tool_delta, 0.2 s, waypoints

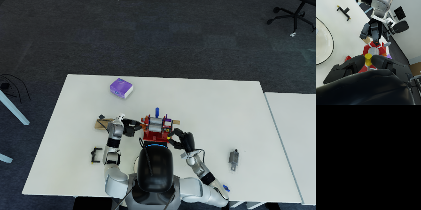R 83 875 403, -90 30 32, -4 -79 62, 11, tips -13 76 127, -13 95 124, -50 43 60. L -64 916 480, 99 1 -13, 9 68 73, 21, tips 6 67 124, 8 95 129, 45 40 55. Camera 1053, 2 83 56, 100 -3 0

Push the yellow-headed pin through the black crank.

R498507505498502507489i500501500m500500500 L500500500500500500479t500500500i500501500
